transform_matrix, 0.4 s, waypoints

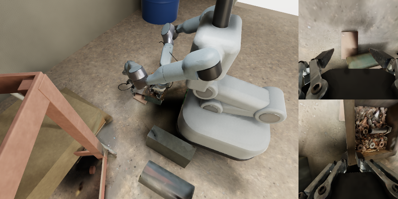R 242 25 113, 4 -7 -100, 1 -100 7, 23. L 458 5 82, -13 1 -99, -10 -99 0, 100. Camera 59 737 1158, 21 -53 -82, -93 -36 0
right matrix: 0.999 0.010 0.041 0.242 0.013 -0.997 -0.070 0.025 0.041 0.070 -0.997 0.113; gripper: 0.023
left matrix: 0.986 -0.104 -0.134 0.458 -0.104 -0.995 0.011 0.005 -0.134 0.003 -0.991 0.082; gripper: 0.100

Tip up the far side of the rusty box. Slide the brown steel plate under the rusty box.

right matrix: 0.999 0.008 0.037 0.233 0.014 -0.984 -0.177 0.035 0.036 0.178 -0.983 0.093; gripper: 0.000
left matrix: 0.985 -0.104 -0.137 0.470 -0.103 -0.995 0.017 0.007 -0.138 -0.002 -0.990 0.105; gripper: 0.101
